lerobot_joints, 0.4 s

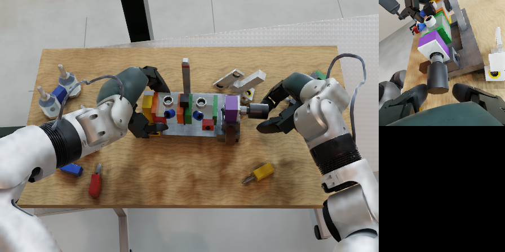R joints -55 -29 25 27 -16 57 46, 358 -101 140, -23 82 -52, 88 -6 -48, 34, tips -27 56 124, -25 96 121, -53 37 50. L joints -93 52 -109 5 -72 19 31, 365 67 166, -3 -72 -70, 100 -4 1, 53, tips 22 49 121, 24 111 119, 49 35 46. Camera 1 3 803, 46 3 -89, 1 -100 -3
{"right_j1.pos": -54.5, "right_j2.pos": -28.5, "right_j3.pos": 25.4, "right_j4.pos": 26.7, "right_j5.pos": -16.4, "right_j6.pos": 56.9, "right_j7.pos": 46.0, "right_grip.pos": 35, "right_thumb_x.pos": -26.9, "right_thumb_y.pos": 56.1, "right_thumb_z.pos": 124.4, "right_index_x.pos": -24.8, "right_index_y.pos": 96.5, "right_index_z.pos": 121.4, "right_middle_x.pos": -52.5, "right_middle_y.pos": 37.0, "right_middle_z.pos": 50.2, "left_j1.pos": -92.6, "left_j2.pos": 52.2, "left_j3.pos": -108.9, "left_j4.pos": 5.0, "left_j5.pos": -71.9, "left_j6.pos": 19.4, "left_j7.pos": 30.8, "left_grip.pos": 56, "left_thumb_x.pos": 22.2, "left_thumb_y.pos": 49.3, "left_thumb_z.pos": 120.9, "left_index_x.pos": 24.0, "left_index_y.pos": 110.9, "left_index_z.pos": 118.6, "left_middle_x.pos": 49.1, "left_middle_y.pos": 34.7, "left_middle_z.pos": 46.5}

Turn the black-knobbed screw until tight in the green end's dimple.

{"right_j1.pos": -21.0, "right_j2.pos": -24.3, "right_j3.pos": 11.6, "right_j4.pos": -6.3, "right_j5.pos": -22.6, "right_j6.pos": 23.9, "right_j7.pos": 2.6, "right_grip.pos": 43, "right_thumb_x.pos": -26.9, "right_thumb_y.pos": 56.1, "right_thumb_z.pos": 124.4, "right_index_x.pos": -24.8, "right_index_y.pos": 96.5, "right_index_z.pos": 121.4, "right_middle_x.pos": -52.5, "right_middle_y.pos": 37.0, "right_middle_z.pos": 50.2, "left_j1.pos": -92.6, "left_j2.pos": 52.2, "left_j3.pos": -108.9, "left_j4.pos": 5.0, "left_j5.pos": -71.9, "left_j6.pos": 19.4, "left_j7.pos": 30.8, "left_grip.pos": 9, "left_thumb_x.pos": 22.2, "left_thumb_y.pos": 49.4, "left_thumb_z.pos": 120.8, "left_index_x.pos": 24.1, "left_index_y.pos": 111.3, "left_index_z.pos": 118.6, "left_middle_x.pos": 49.1, "left_middle_y.pos": 34.7, "left_middle_z.pos": 46.4}
